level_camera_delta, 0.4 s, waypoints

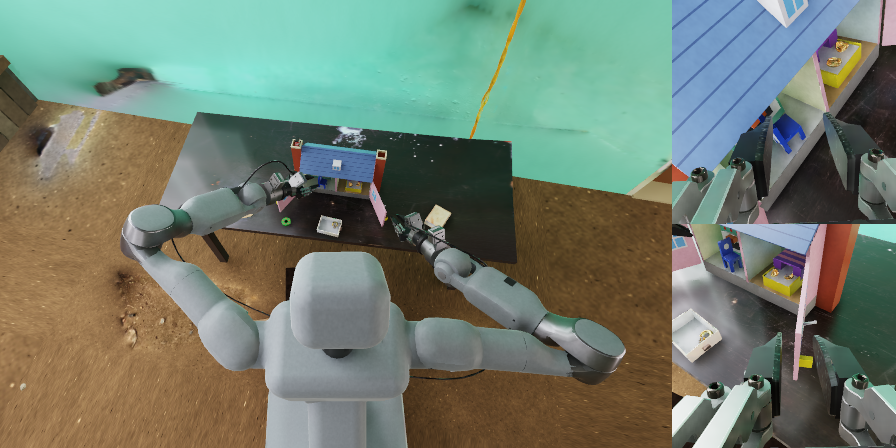R 206 1083 598, -38 50 78, 90 0 44, 23. L -75 1134 777, 63 54 56, 53 24 -81, 33. Camera 1274, 0 88 47, 100 -1 0

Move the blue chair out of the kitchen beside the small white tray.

R499500499500500500501 L510535505505471481506
